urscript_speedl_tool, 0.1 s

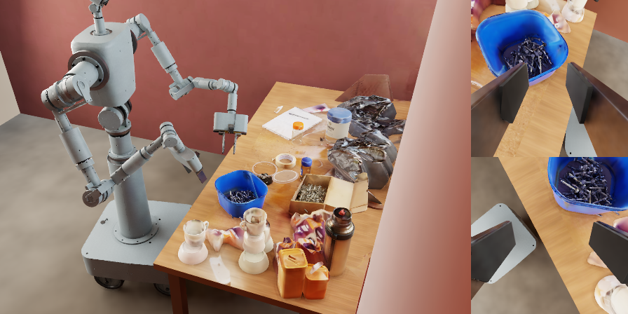R -168 1103 1480, 30 91 27, 67 0 -74, 87. L -32 1096 1653, -7 70 -71, -99 -13 -3, 43. Base. Camera 1294, 0 56 83, 100 0 0

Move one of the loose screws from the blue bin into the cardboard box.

speedl(in_tool([0.000, 0.000, 0.000, 0.00, 0.00, 0.00]), a=5) # right
rq_move(2) # right
speedl(in_tool([0.000, 0.000, 0.000, 0.00, 0.00, 0.00]), a=5) # left
rq_move(133) # left
set_base([0.052, -0.002, 0.03])
